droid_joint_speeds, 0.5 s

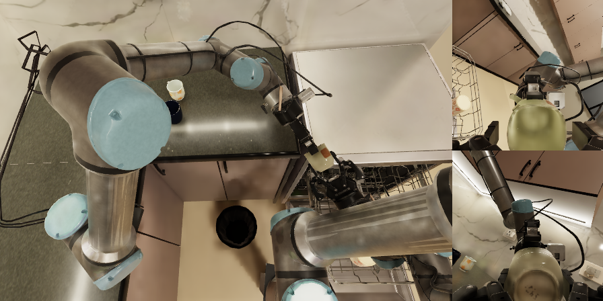R joints 11 -64 139 -44 -34 -56, 367 -277 1029, 60 74 29, 58 -66 48, 63. L joints -122 -124 -88 -106 23 -100, 381 -259 1034, -61 -74 -27, -54 14 83, 88. Camera 33 -155 1662, 40 21 -89, 33 -94 -7

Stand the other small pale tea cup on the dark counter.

[0.00, 0.00, 0.00, 0.00, 0.00, 0.00, 0.75, -0.02, 0.00, -0.01, 0.04, -0.01, -0.03, 0.00]
